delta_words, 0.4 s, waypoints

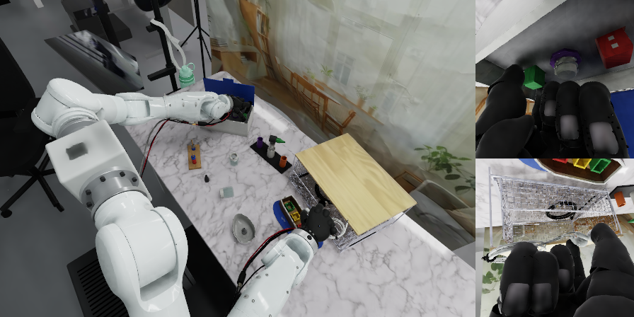R 240 769 360, -9 57 82, -96 18 -22, 23, tips 0 -123 193, 20 -145 184, 11 -119 114, 15 -111 103, 21 -115 96. L 32 885 926, 39 91 -11, 27 0 96, 31, tips -30 135 201, -22 166 201, -11 118 119, -7 114 105, 2 117 92. Camera 964, 0 80 60, 100 0 0

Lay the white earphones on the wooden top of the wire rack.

R right 82 up 29 away 119 cw 10 tipleft 7 close 9t499501500i500500500r500500500 L right 0 open 3t500500500i501499500l500500500
